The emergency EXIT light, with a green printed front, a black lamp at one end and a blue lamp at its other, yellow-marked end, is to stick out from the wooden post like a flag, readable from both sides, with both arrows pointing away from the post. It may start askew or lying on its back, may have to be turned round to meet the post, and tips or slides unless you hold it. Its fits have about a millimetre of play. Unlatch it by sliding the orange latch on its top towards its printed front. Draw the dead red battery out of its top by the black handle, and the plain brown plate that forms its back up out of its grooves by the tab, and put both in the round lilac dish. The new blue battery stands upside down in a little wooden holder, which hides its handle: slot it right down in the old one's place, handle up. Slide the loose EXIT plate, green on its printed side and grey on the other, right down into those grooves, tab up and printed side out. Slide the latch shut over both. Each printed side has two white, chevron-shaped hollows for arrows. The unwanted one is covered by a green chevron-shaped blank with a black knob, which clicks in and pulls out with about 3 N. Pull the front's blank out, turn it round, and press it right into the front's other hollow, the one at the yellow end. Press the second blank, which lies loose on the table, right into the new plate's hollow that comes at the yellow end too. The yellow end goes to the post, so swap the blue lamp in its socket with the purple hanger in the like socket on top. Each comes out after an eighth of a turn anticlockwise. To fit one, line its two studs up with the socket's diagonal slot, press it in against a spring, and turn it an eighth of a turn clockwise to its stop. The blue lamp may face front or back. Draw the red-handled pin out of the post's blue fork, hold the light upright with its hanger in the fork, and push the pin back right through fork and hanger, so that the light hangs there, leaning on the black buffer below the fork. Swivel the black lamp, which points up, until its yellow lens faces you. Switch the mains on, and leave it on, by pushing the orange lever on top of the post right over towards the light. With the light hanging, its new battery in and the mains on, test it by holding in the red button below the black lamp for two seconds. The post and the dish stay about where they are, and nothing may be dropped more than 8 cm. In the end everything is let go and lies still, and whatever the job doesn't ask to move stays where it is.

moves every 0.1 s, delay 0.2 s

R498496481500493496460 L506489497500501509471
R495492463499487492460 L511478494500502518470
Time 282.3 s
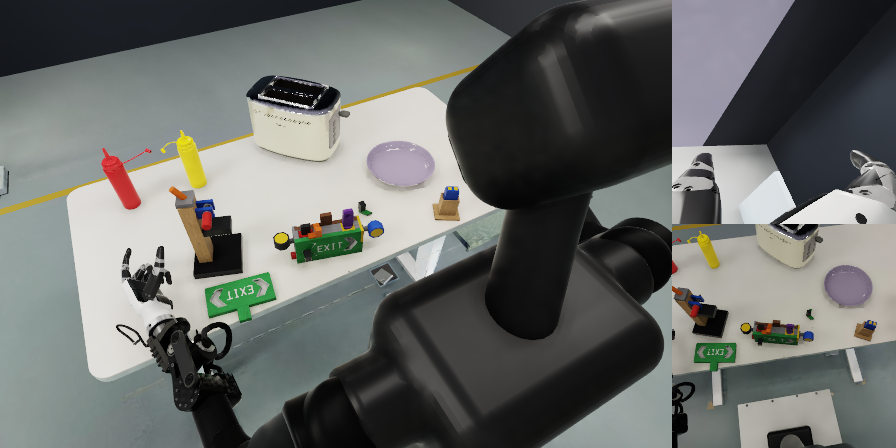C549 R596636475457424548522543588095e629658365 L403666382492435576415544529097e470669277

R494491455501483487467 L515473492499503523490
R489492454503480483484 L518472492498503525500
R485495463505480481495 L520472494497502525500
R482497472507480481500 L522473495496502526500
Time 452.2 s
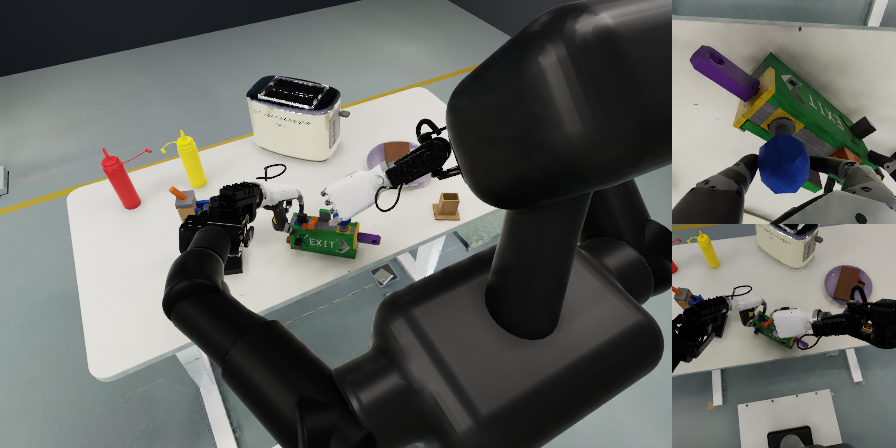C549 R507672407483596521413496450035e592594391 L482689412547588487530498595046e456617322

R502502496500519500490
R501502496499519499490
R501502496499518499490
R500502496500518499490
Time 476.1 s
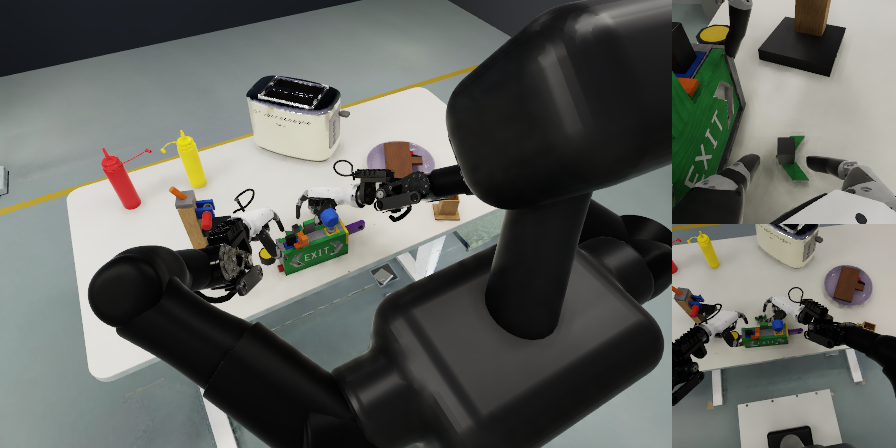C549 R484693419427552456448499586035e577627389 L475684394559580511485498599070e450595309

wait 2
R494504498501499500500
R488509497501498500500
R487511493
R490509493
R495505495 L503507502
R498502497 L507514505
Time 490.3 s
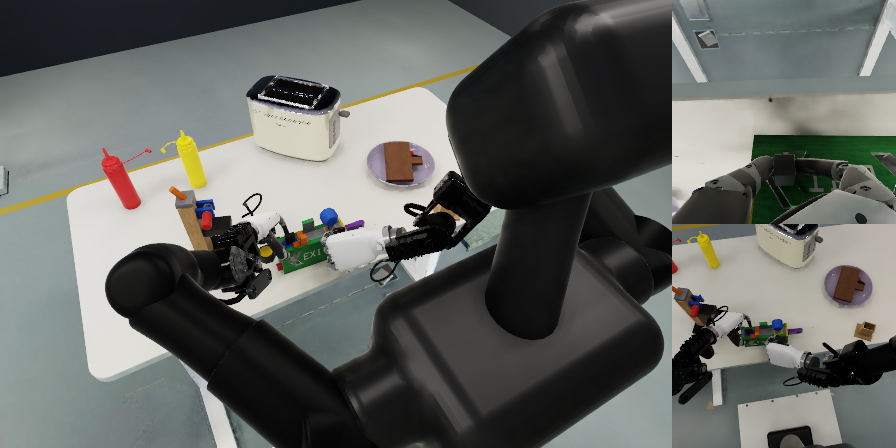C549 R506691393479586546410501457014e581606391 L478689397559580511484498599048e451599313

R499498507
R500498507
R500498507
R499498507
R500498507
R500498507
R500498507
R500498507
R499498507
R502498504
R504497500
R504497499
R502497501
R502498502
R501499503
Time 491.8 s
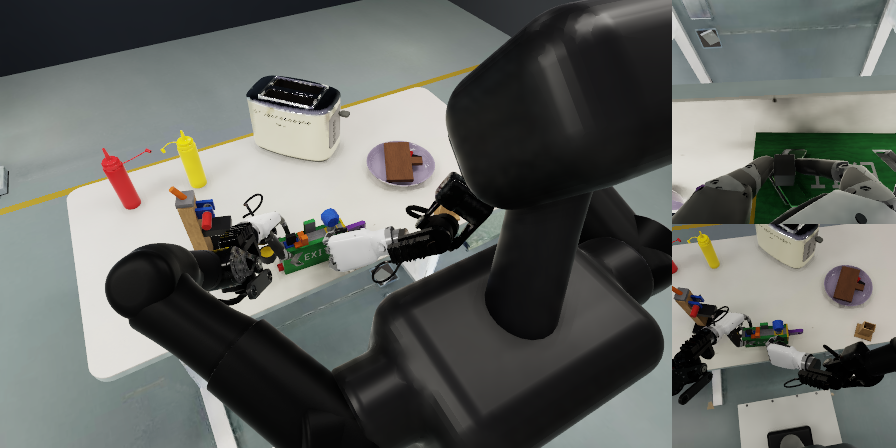C549 R507690393479586547409501458014e581605392 L478689396560580511485498599048e451599313

R500499504
R498499507
R497499509
R498499509
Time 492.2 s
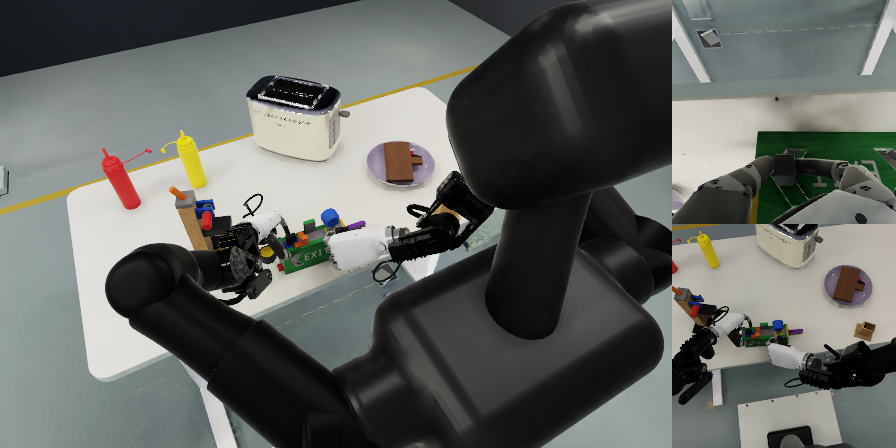C549 R508690393479586546409501458014e582605392 L478689396560580511485498599048e451599313

R499499508
R499499507
R500499506 L501501499
R500499506 L502501499
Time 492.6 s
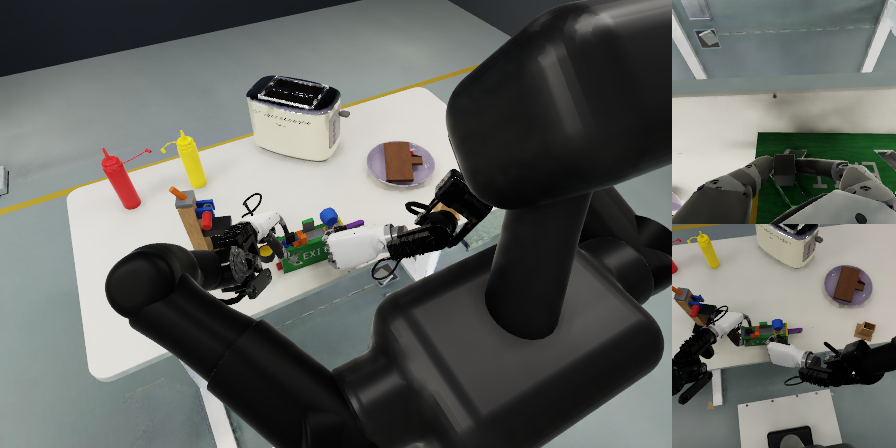C549 R507690394479586546410501457014e582605392 L477689397559580511484498599048e451599313

R500499506 L502501499
R500499506 L502501499
R500499506 L502501498
R500499506 L502501498
R500499505 L502501498
R500499505 L502501498
R500499505 L502502498
R500499505 L502502498
R500499505 L502501498
R500499505 L502501498
R500499505 L502502498
R500499505 L502502498
R501499500 L501502498
R502499496 L501502498
R502499496 L501502498
R498499496 L501501499
R496499496 L500501499
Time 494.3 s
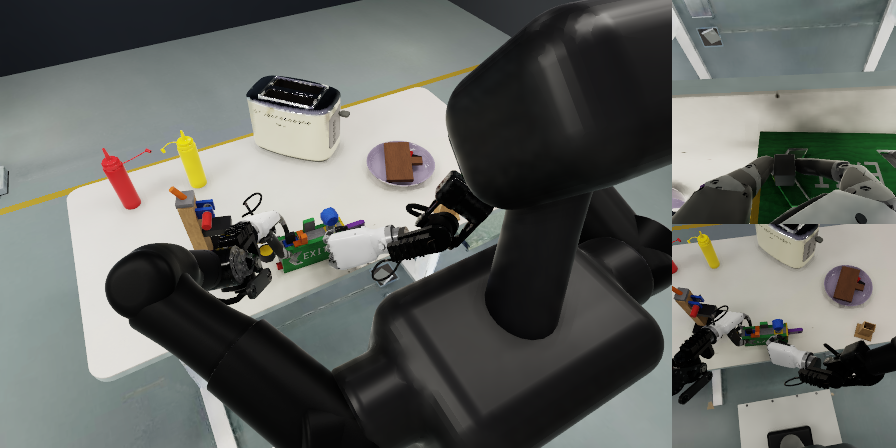C549 R508690394480586548409502459014e581605392 L478689397559580511485498599048e451599313

R495499497
R495499499
R495498502
R494497505
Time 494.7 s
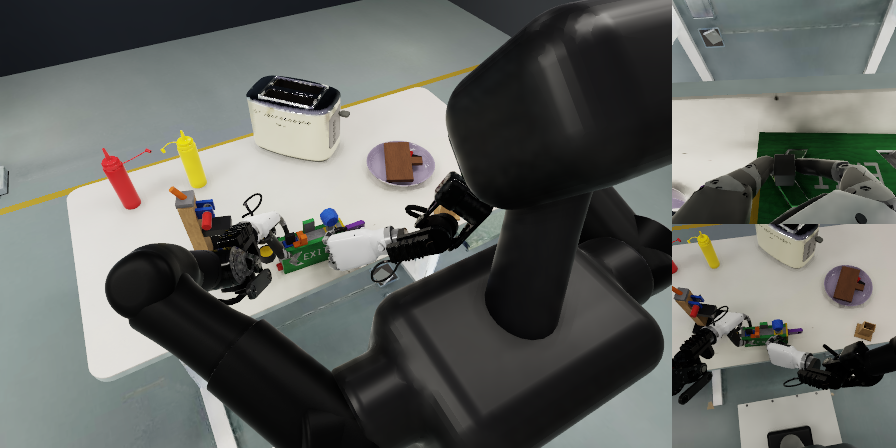C549 R507690394481586548409502459014e581605391 L478689396559580511484498599048e451599313

R494497505
R495496504
R496496502 L502500499
R496496501 L502500499
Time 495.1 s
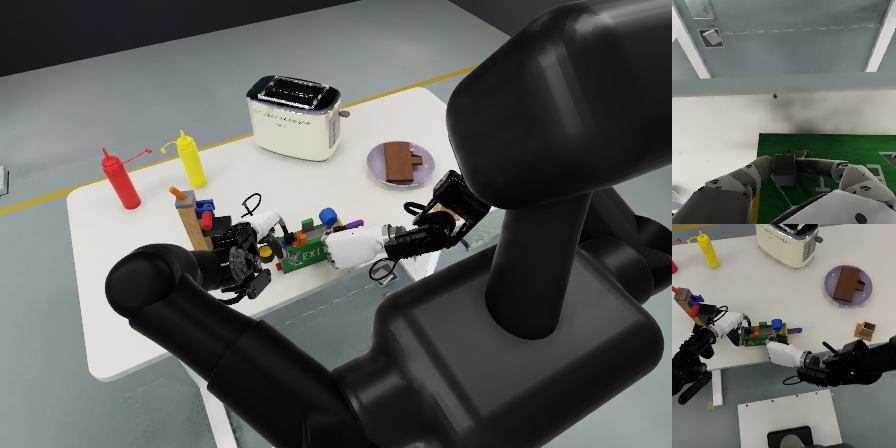C549 R507691395481586547409502458014e581605391 L477689397559580511484498599048e451599313

R496496501 L502500500
R496496501
R496496500
R496496500
R496496500
R496496500
R496496500
R496496500
R496496500
R496496500
R499496496
R501495493
R501496493
R501496495
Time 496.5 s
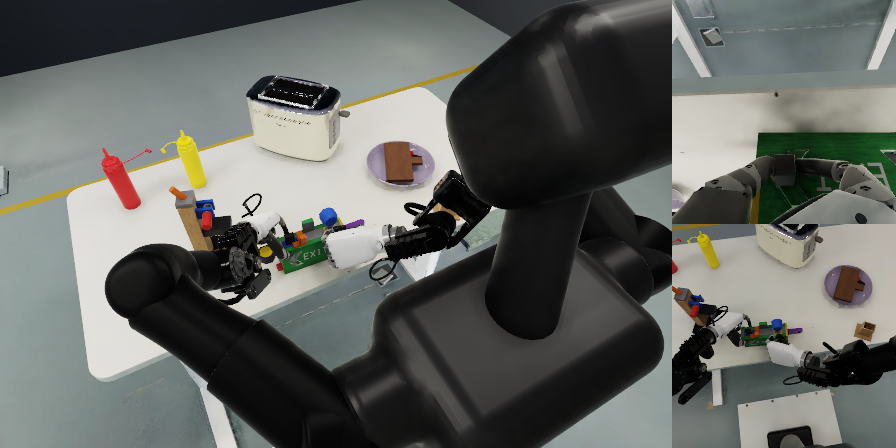C549 R507690395481586548409502459014e581605391 L478689396560580511485498599048e451599313

R501496496
R500497498 L498500500
R498498499 L497501500
R497498502 L497501500
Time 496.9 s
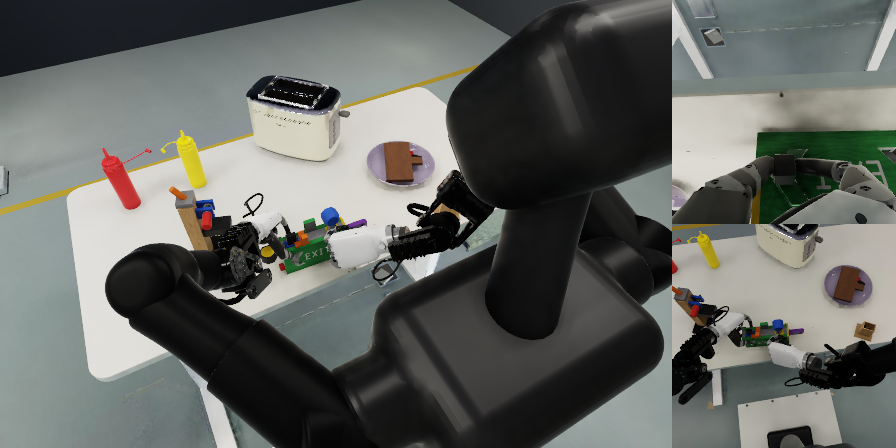C549 R508690394480586548409502459014e582605392 L479689396560579511485498599048e451599313

R496498505 L497500500
R496498505 L498500500
R497498503
R498498501
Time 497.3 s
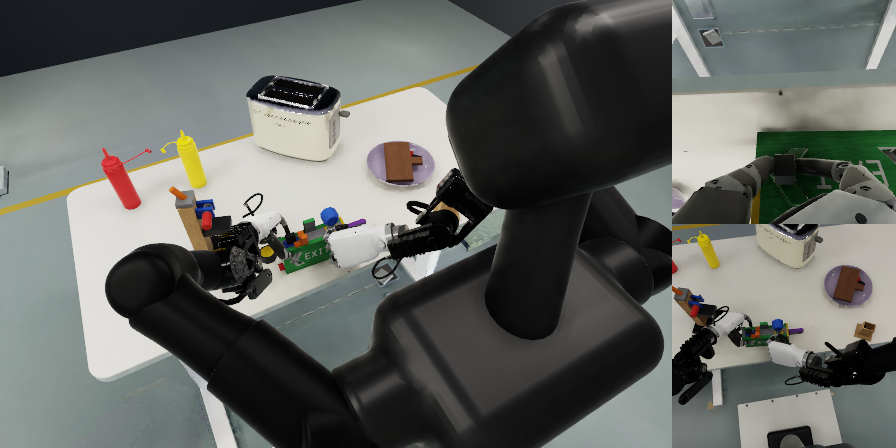C549 R508690395480586547409502458014e582604392 L478689396560580511485498599048e451599313

R498498501
R498498501
R498498501
R499498501
R499499500
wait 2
R498499503
R497499506
R497499508
R498499507 L502501500
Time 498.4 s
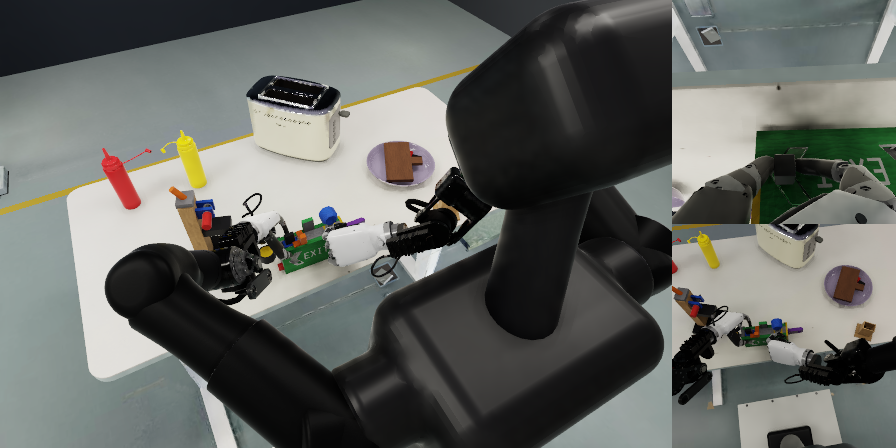C549 R507689396480586547409501458014e582604392 L478689397559580511484498599048e451599313

R499499506 L503501499
R500500504 L504501498
R501500504 L505501498
R501500504 L505501498
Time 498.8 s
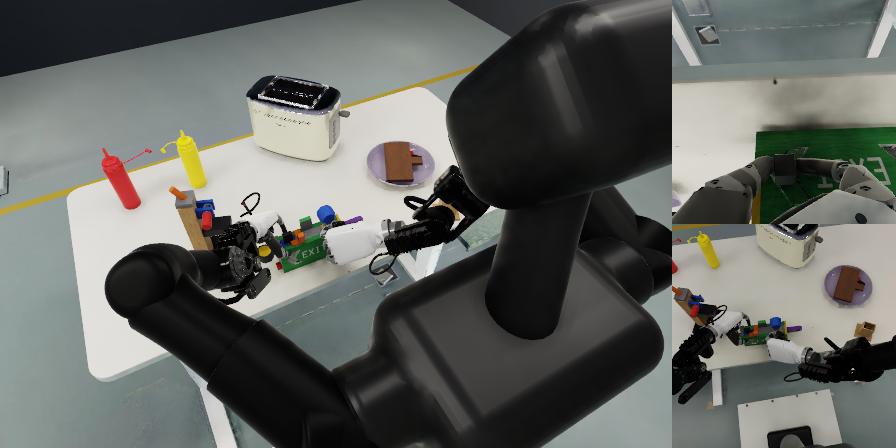C549 R506689397479586546410501457014e582604392 L477688397559580512483497599048e451599313

R501500504 L505501498
R501500504 L505501498
R501500504 L505501498
R501500504 L505501498
R501500504 L505501498
R501500504 L505501498
R501500504 L505501498
R501500504 L505501498
R501500504 L505501498
R500500506 L505501498
R499500507 L505501498
R500500507 L505501498
R501500506 L506501498
R501500506 L506501498
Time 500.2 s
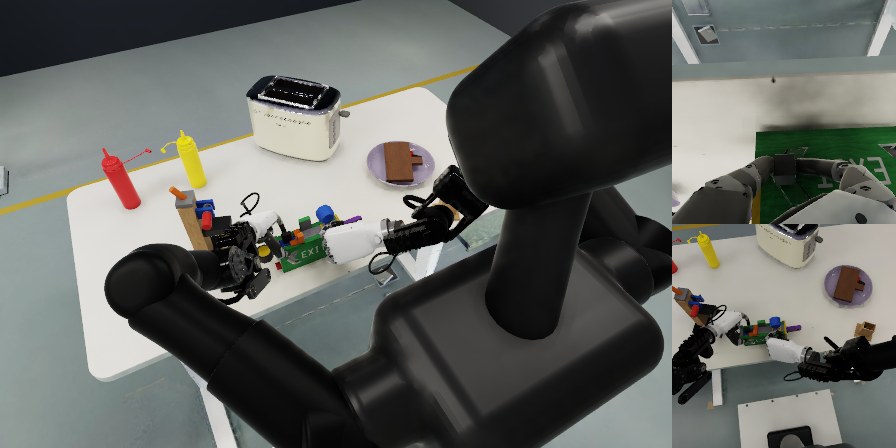C549 R505689397479586546410501457014e582604392 L476688397559580513483497598048e451599313

R501500506 L506501498
R501500506 L506501498
R502500506 L507501498
R502500505 L507501498
R502500505 L507501498
R502500505 L507501498
R502500505 L507501498
R501500505 L507501498
R502500505 L507501498
R502500505 L507501498
R502500503 L507501498
R503500500 L507501498
R503500500 L506502498
R503500498 L506501498
R503500496 L505501498
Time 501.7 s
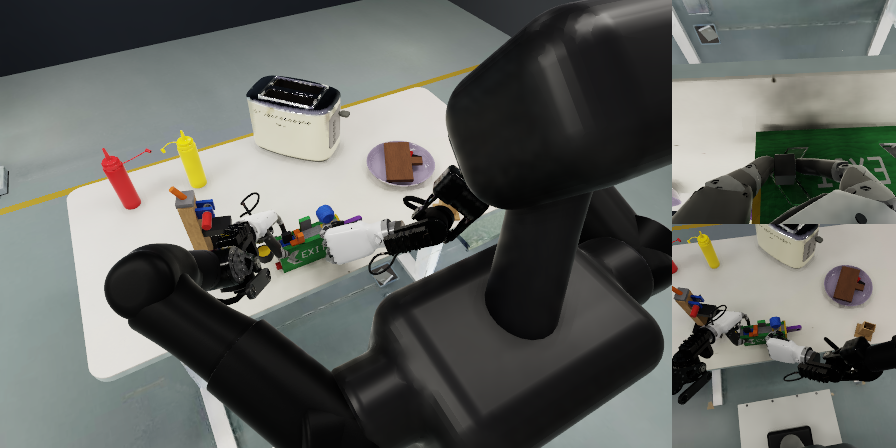C549 R506689397479586547409501458014e582604392 L476688397559580512483497599048e451599313

R503500497 L504501499
R501501498 L503501499
L503501500
L503501500
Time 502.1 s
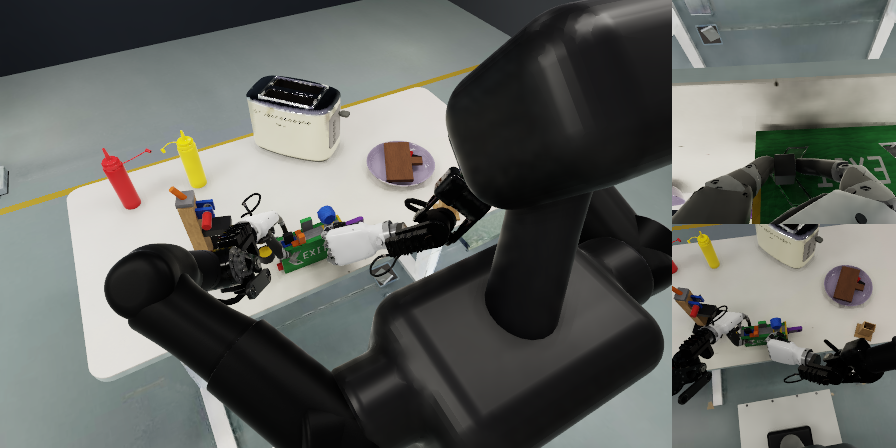C549 R506689396480586547409501458014e582604392 L477689397559580512484498599048e451599313

L503501500
L503501500
L503501499
L503501499
L503501500
L503501500
L503501499
L503501499
L503501500
L503501500
R500501500500500500526 L503501499
R500501501500500500526 L503501499
R500501501500500500513 L503501500
R503505496499499498505
R506495490
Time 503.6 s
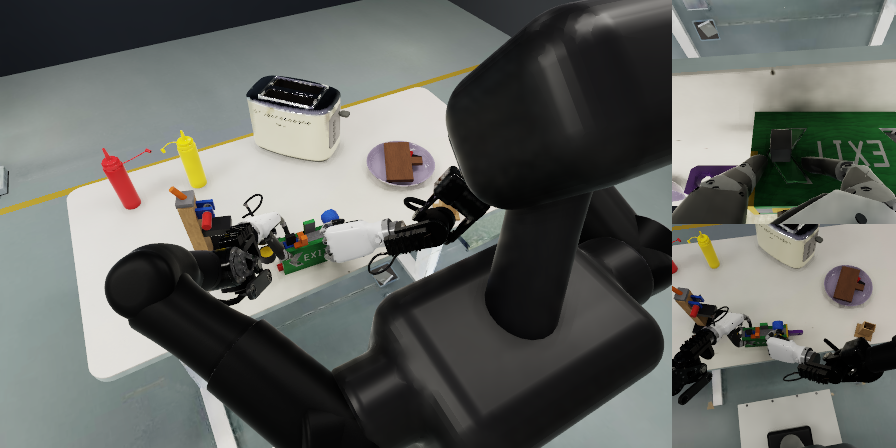C549 R505688397478585549409500459026e582603391 L478689396559580511485498599048e451599313

R509485484
R510478487498502500500
R510475492498505502500
R512465502497512505500
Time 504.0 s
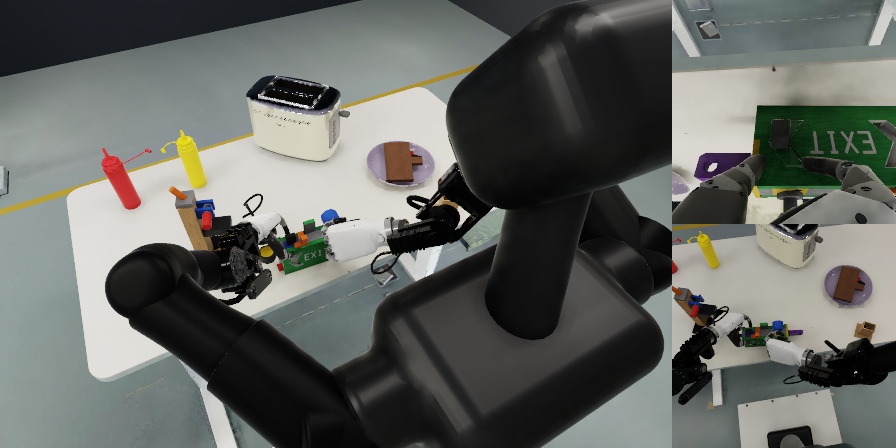C549 R507682395478585549409500460027e584600391 L478689396559580510485498599048e451599313

R514457510496517507500
R514460524493519508500e537494502
R513467534490521508500e537502503
R514482542487523507500
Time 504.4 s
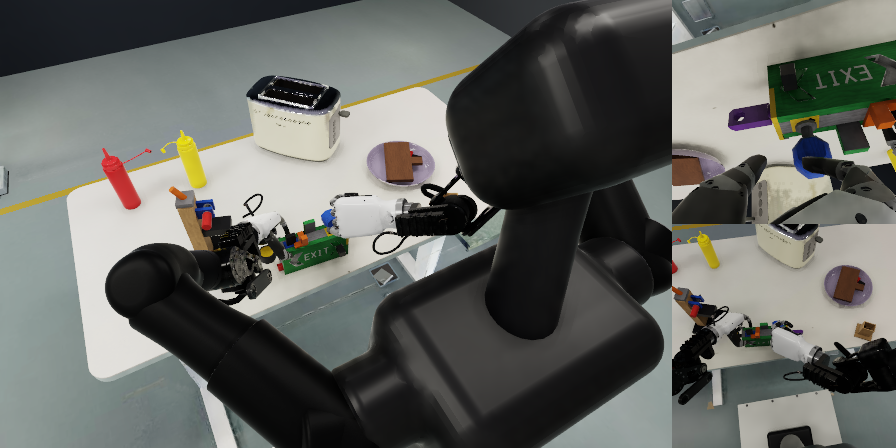C549 R511663400480585549402487482027e593594391 L478689396559580510485498599048e451599313

R510492543486522507500
R508504542484521505500 L500492502
R505511539483520505500 L501485503
R503518533482519504500 L509487515501493501490
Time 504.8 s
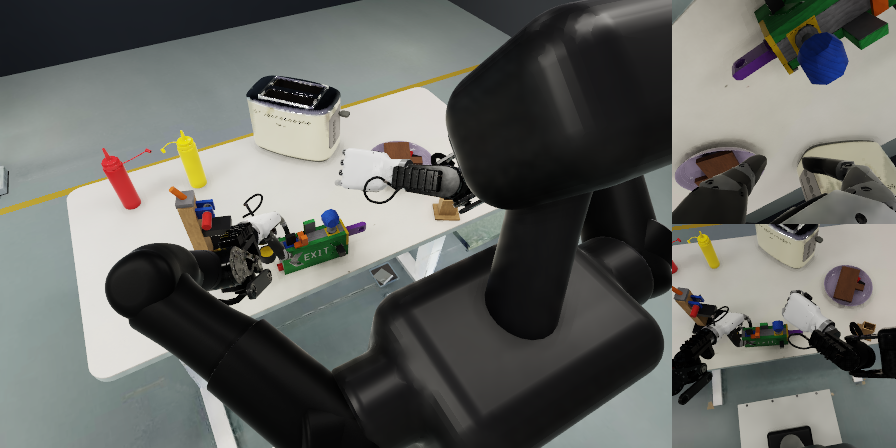C549 R515657419485591538405476520027e601595392 L479689396560580510485499599048e452599314

R501523526480518503500 L515490528502487503490
R499527517479517503500 L522492530502487503490
R498529510479516503500 L522493529502487503490
R496530499478515503500 L519495527502488503490
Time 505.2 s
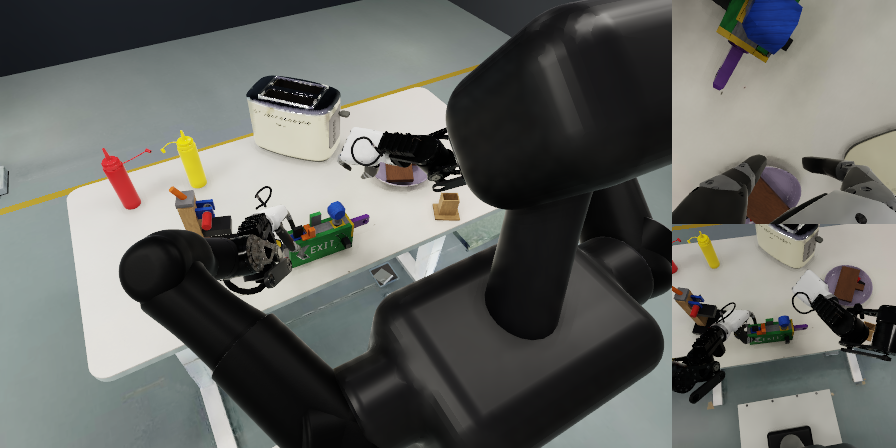C549 R516662431486597519416478549027e599600393 L483687401556581515474500596048e456598318

R495529492479514503500 L517496526502490503490
R494525485482511502500 L508501517502494501490e511509512
R495521481484508502500 L502505509503498500490e502511504
R496513486490503501500 L496504503
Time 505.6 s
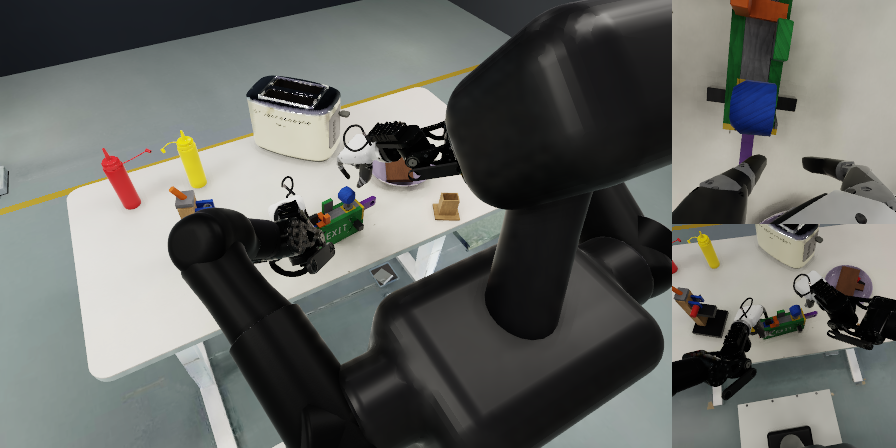C549 R514672433482598494431492572027e594606394 L490688410550584523460499592048e464599327

R499508493497500500500 L497500502
R499505493 L497500502
R499505493 L497500502
R499505493498498499500 L497500501
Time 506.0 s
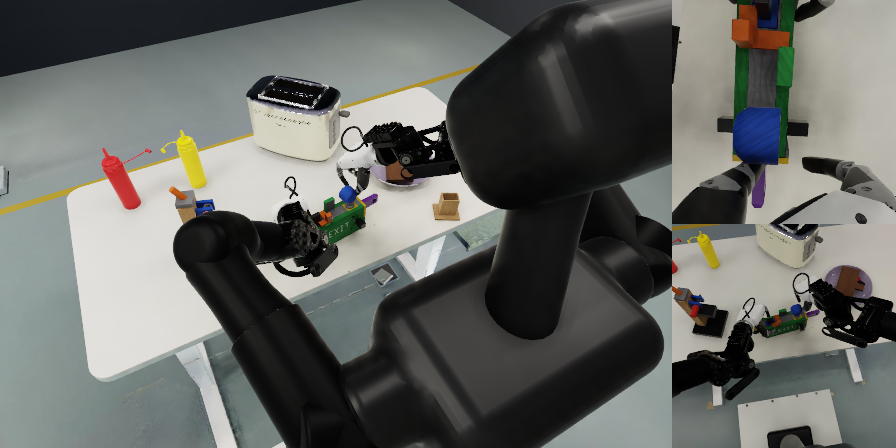C549 R514675431480597486436498577027e592608394 L491689412550583525459497591048e465602328

R499505493498498499500 L497500501
R499504494 L497499501
R499504494 L497499501
R499503495 L497500501
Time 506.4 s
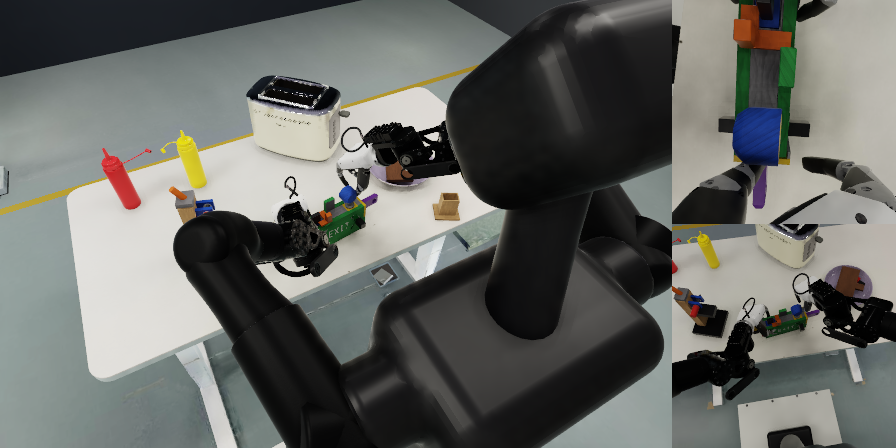C549 R514675431480597486436498577027e592608394 L491689412550583525459497591048e465602328

R499503495 L497500501
R499503495 L497499501
R499503495 L497499501
R499503495 L497500501
R499503495 L497500501
R499503495 L497499501
R499503495 L497499501
R499503495 L497500501
R504503498499499500538 L497500501500499500536
R508503502499499500538 L497499501500499500536
R507502503499499500518 L497499501500499500523
R505501504500501500505 L497498503501499500506
R504501498500504499500 L493488498
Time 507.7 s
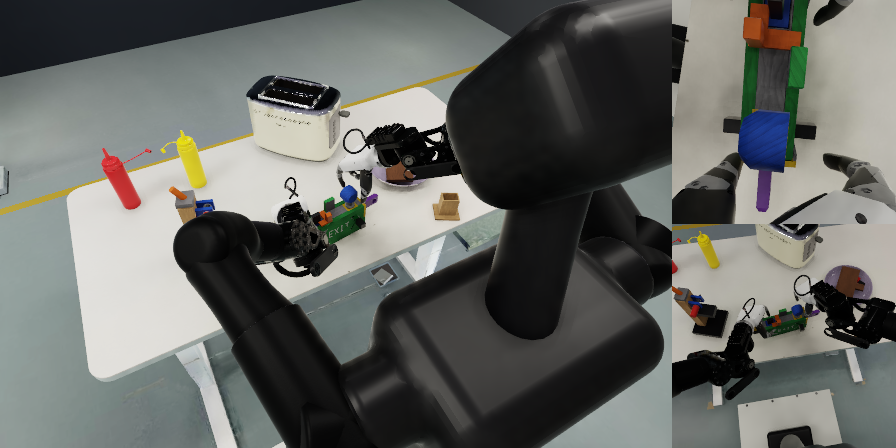C549 R515676430480597484434499575060e593608394 L491690411550583524459498591069e465601328

R505500493500506499500 L489478493
R502499495500503500500 L484467490502498497500
Re497490499 L482463488503496494500
R501499502e496488499 L478456483505495490500
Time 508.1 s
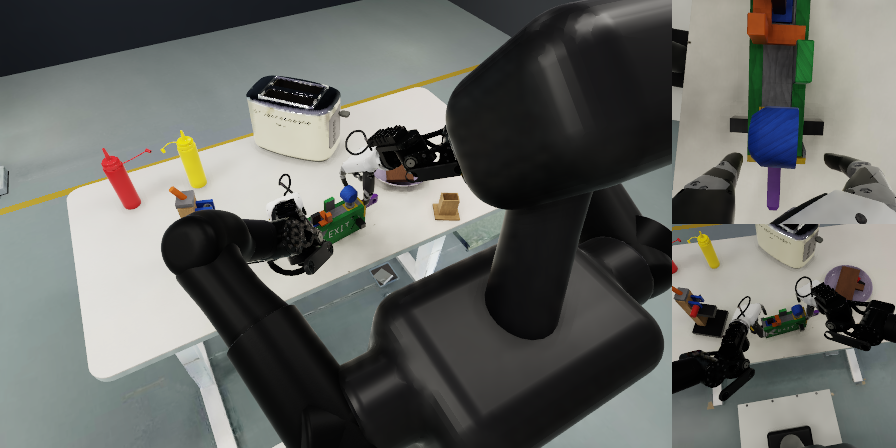C549 R516676428480597484438500578061e594608394 L487684409551583525458498591070e462598324

R501497503 L474451478506494487500
R501499502 L469452474506493486500
L469453472507493485500
L465458468507492484500
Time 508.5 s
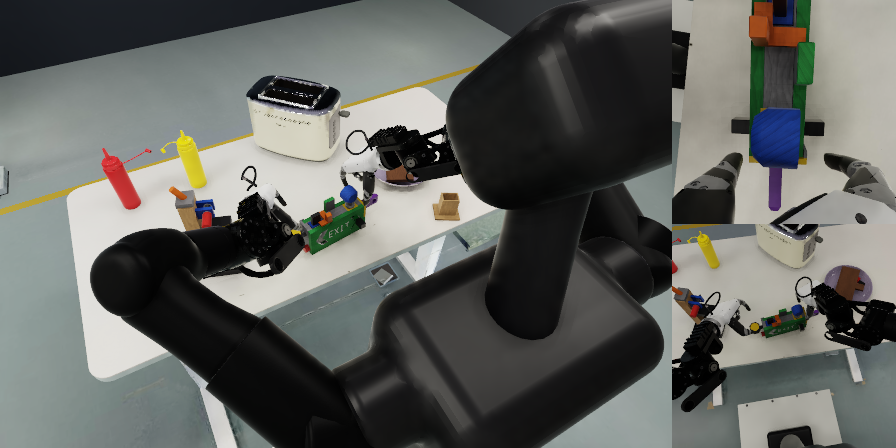C549 R516676428480597484438500579061e593605394 L478667401561572534451500587070e452590307

Re496491498 L462463466507491483500
Re495489498 L458472463507491483500
R499498501 L456478462507490483500
L452490462507489482500
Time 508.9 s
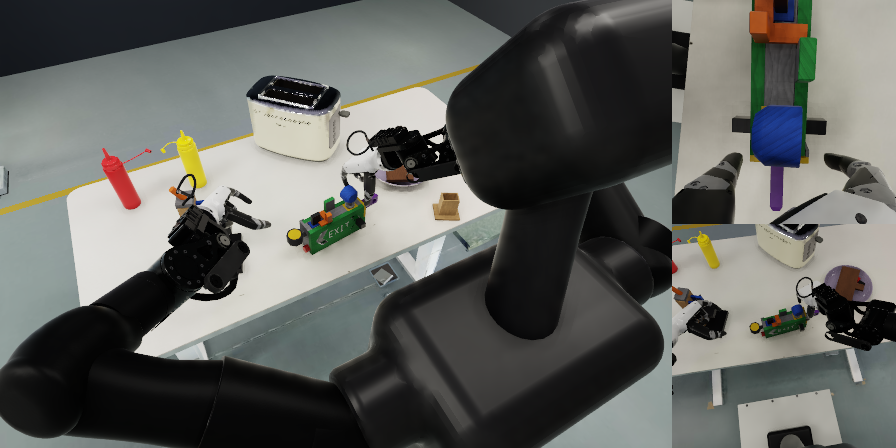C549 R517677428480597484439500579061e592604394 L464650388571552547442505581070e445589280

L449500463507489482500
L447512468505489483500
Re495490498 L448519474505490485500
Re494489497 L456522482503492489500
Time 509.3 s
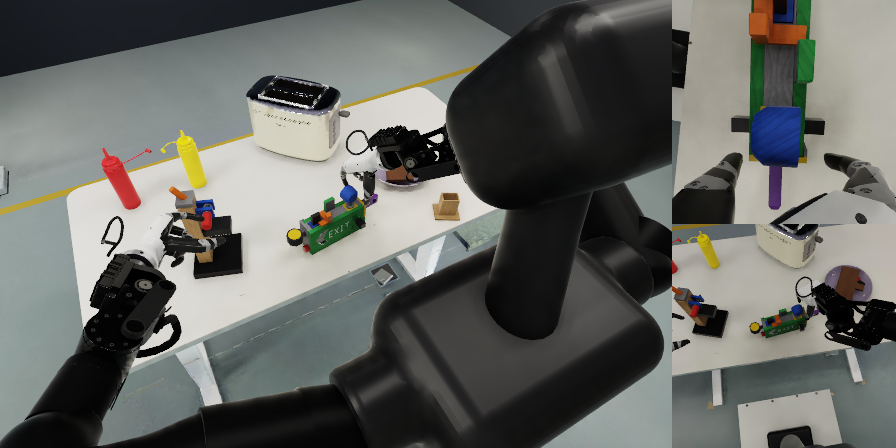C549 R517676428480597485438500579061e592603393 L442646372574524563433515572070e445594261

R500498501 L464522487502493491500
L482512494501497495500
L494506497
hold
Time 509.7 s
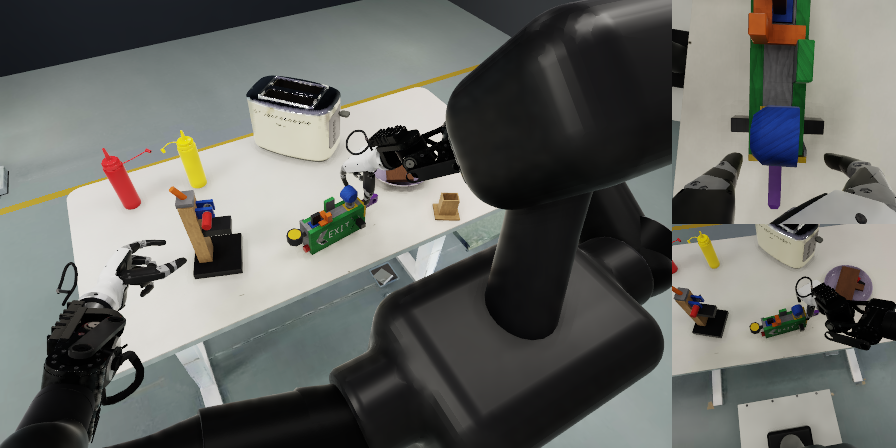C549 R516676428480597485438500579061e591601393 L429652367570512570429521567070e444596261

hold
hold
hold
hold
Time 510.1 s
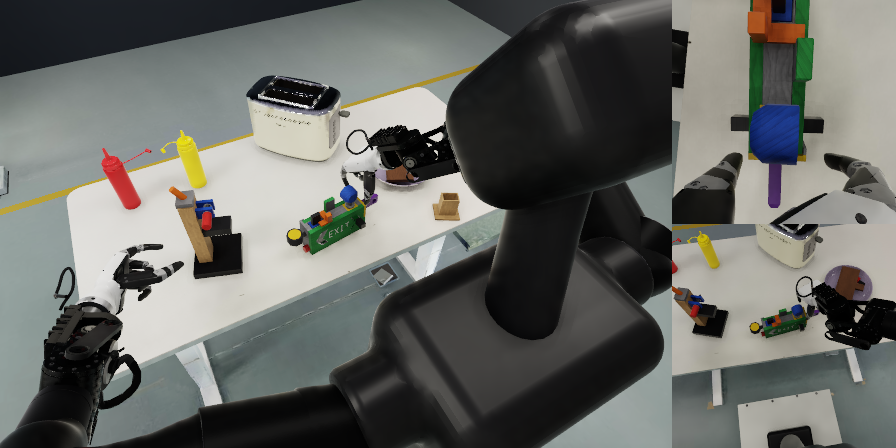C549 R517676429480597485439500579061e591601393 L428653367570512571429522567070e444596261

hold
R498505496500502500500
R496509492501504500500
R496513492
R497514495e489499498
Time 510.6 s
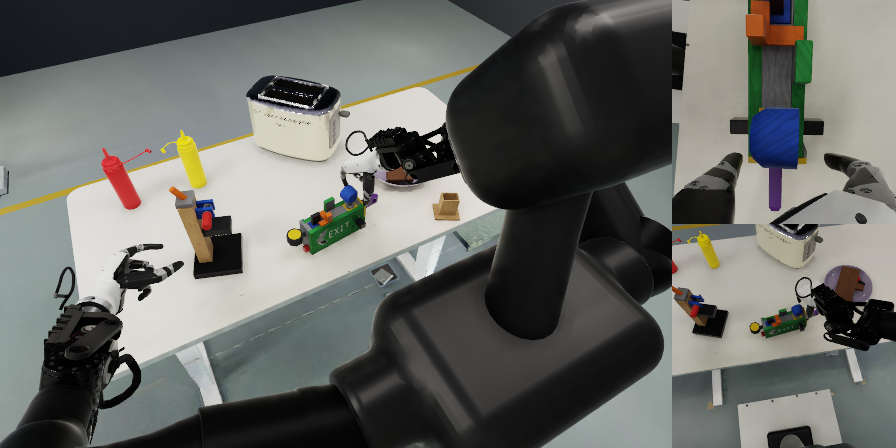C549 R516677428479597486440499580062e589601393 L428653367570512571429522567070e444596261

R499511499e489496497
R499506501
R499503501
hold
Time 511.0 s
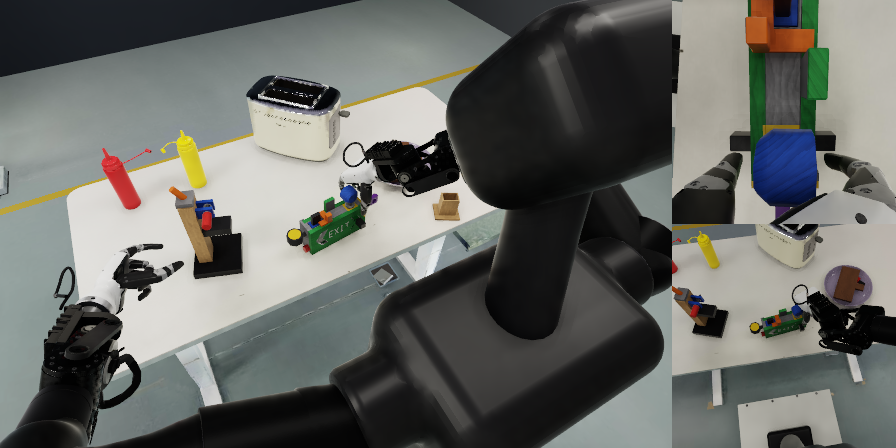C549 R515682426479597486441499581062e586601392 L428653367570512571429522567070e444596261

hold
hold
R500500501500500500460
R500500500500500500460
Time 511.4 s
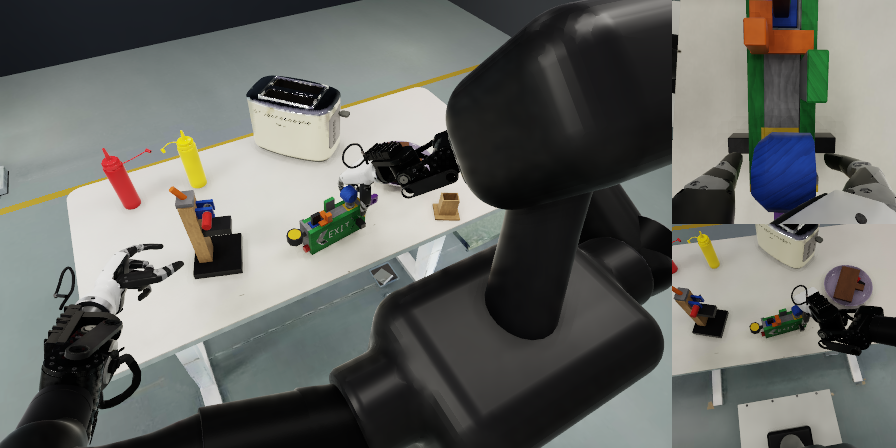C549 R515682426479597486441499581062e585601392 L428653367570512571429522567070e444596261

R500500500500500500460
R500500500500500500460
R500500500500500500460
R500500500500500500460
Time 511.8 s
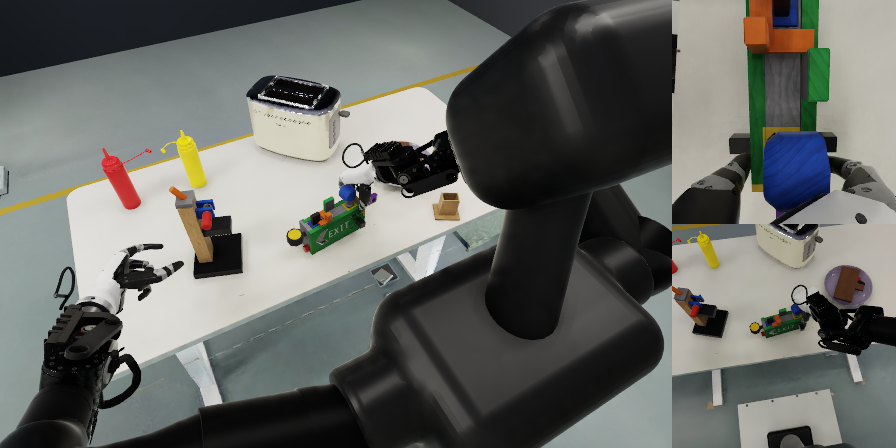C549 R515682426479597486441499581045e585601392 L428653367570512571429522567070e444596261

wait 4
R500493500
R500486501
R498488507500491501490
R496493513500482501490e504493499
R499497519500478500490e502497500
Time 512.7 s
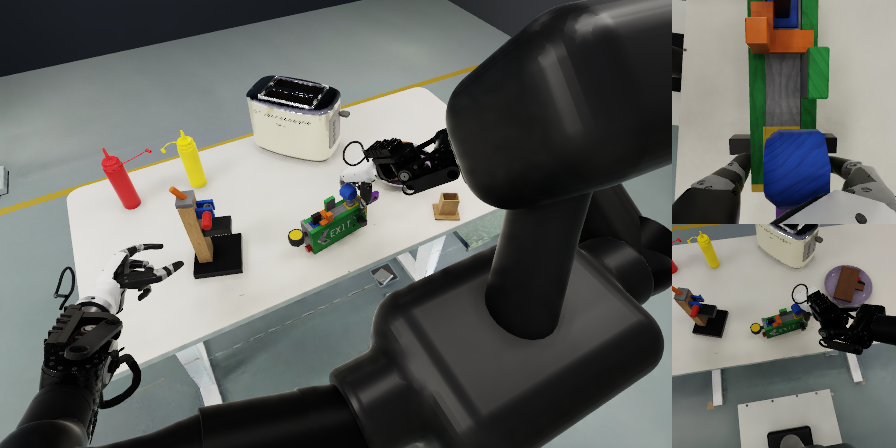C549 R515680426480597485438500579045e586600392 L428653367570512571429522567070e444596261

R498496521501476500490
R497498519501476501490
R496499517501477500490
R496501512500482500490
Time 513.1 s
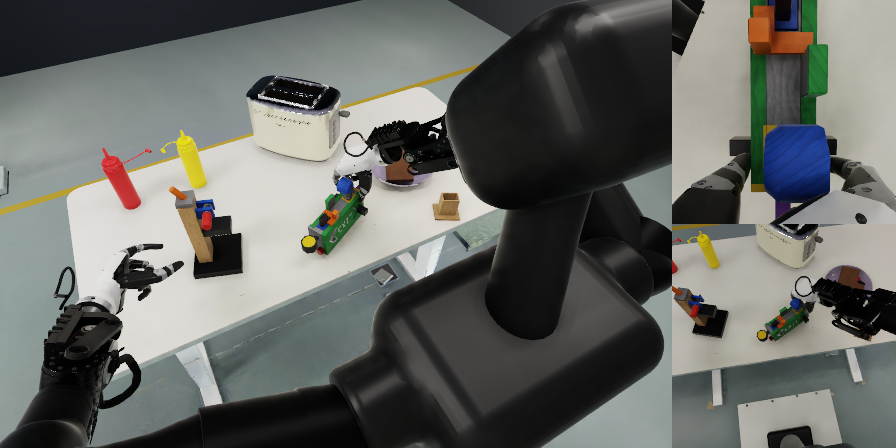C549 R513679433487597478413499548045e586601392 L428653367570512571429522567070e444596261

R496502510500487500490
R498508505500493500490
R499512502
R500509499
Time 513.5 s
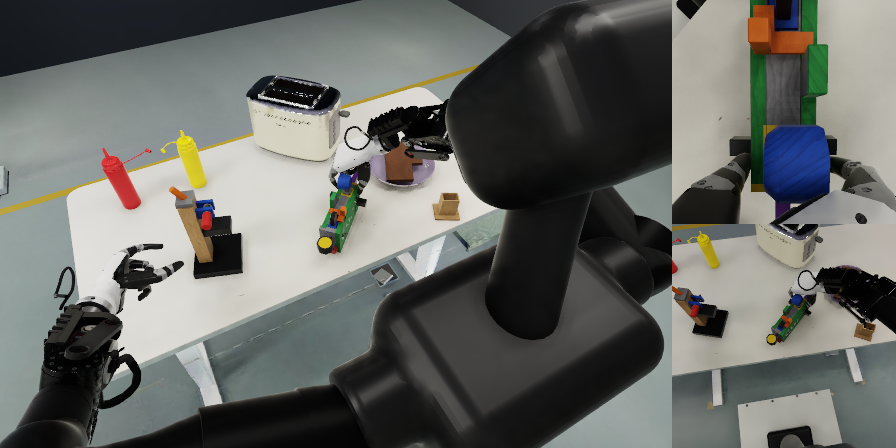C549 R512680437492597476405500530045e582607392 L428653367570512571429522567071e444596261

R499503498
hold
hold
R500500499500500500529
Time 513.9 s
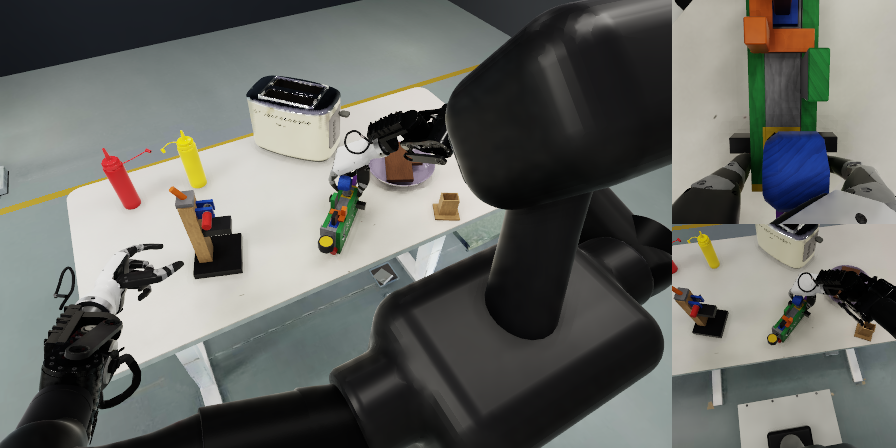C549 R512683438492597476404499530046e581609392 L428653367570512571429522567071e444596261

R500500499500500500529
R500500500500500500517
R500500501500500500506
hold
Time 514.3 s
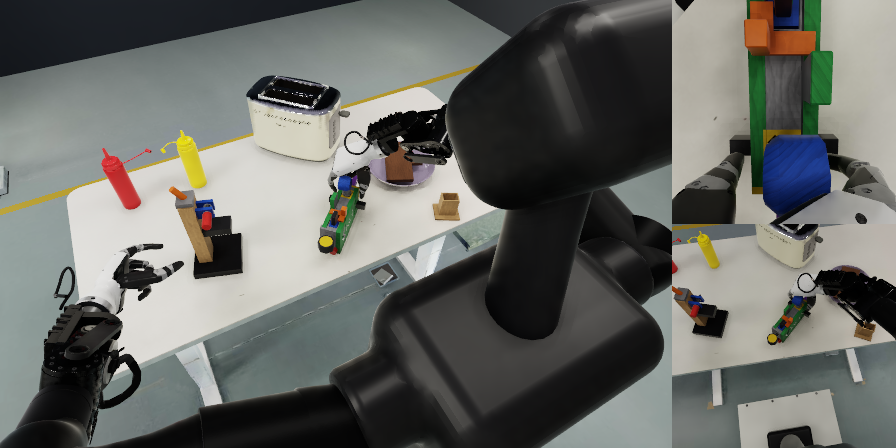C549 R512683437492597476404500529060e581609392 L428653367570512571429522567071e444596261

hold
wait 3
R501488503
R502476505
R502468508506501502500
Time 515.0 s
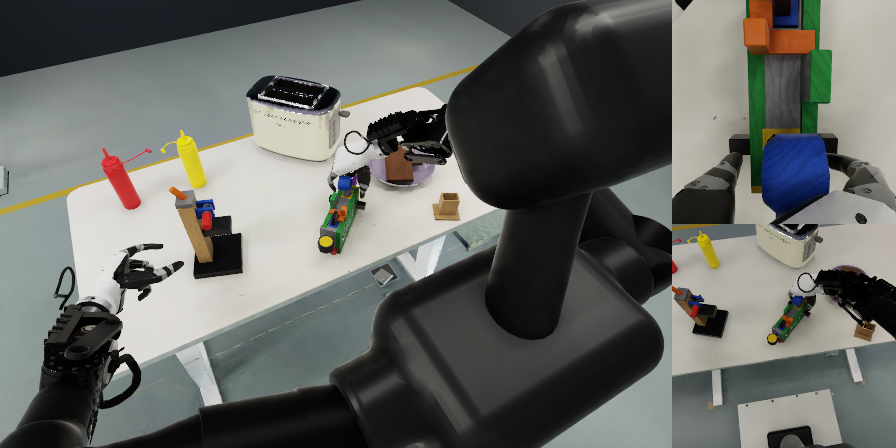C549 R512682437493597475404500529062e582607392 L428653367570512571429522567071e444596261

R502467506511502503500
R500464499518502503500
R498461493524503503500
R492470476523503501500
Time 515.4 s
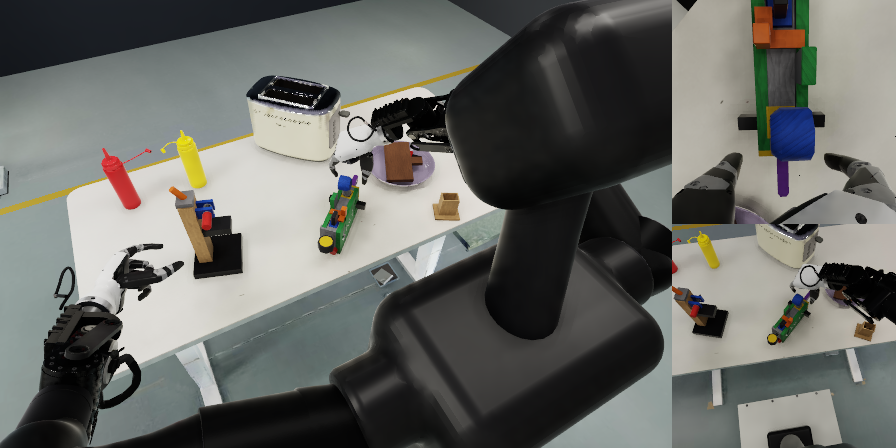C549 R513669440489599492406492532062e586597391 L428653367570512571429522567071e444596261

R488480466521503500500
R482498455517500496500
R480511450514500493500e458491484
R482524454508499491500e454500484
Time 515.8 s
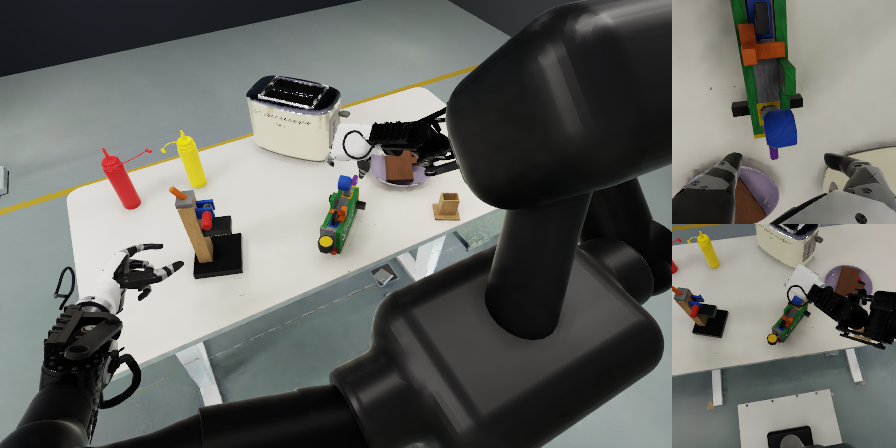C549 R509660428490596524408482534062e585587386 L428653367570512571429522567071e444596261

R486531461504497489500
R493532478500496488500
R497531490496496488500
R500517499498499493500
